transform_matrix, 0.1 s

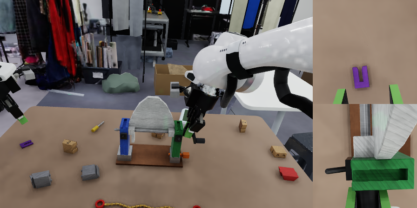R 498 -124 146, 0 26 -96, 100 -1 0, 25. L 551 471 136, 21 -23 -95, -73 -69 1, 48. Camera -115 16 593, 87 -3 -49, -1 -100 6
right matrix: 0.009 1.000 0.001 0.498 0.965 -0.009 0.262 -0.124 0.262 -0.002 -0.965 0.146; gripper: 0.025
left matrix: 0.654 -0.727 0.209 0.551 -0.690 -0.687 -0.229 0.471 0.310 0.005 -0.951 0.136; gripper: 0.048

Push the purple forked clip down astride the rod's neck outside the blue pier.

right matrix: 0.011 1.000 0.002 0.499 0.965 -0.011 0.263 -0.124 0.263 -0.001 -0.965 0.146; gripper: 0.000
left matrix: 0.671 -0.715 0.196 0.544 -0.686 -0.699 -0.202 0.493 0.282 0.001 -0.959 0.128
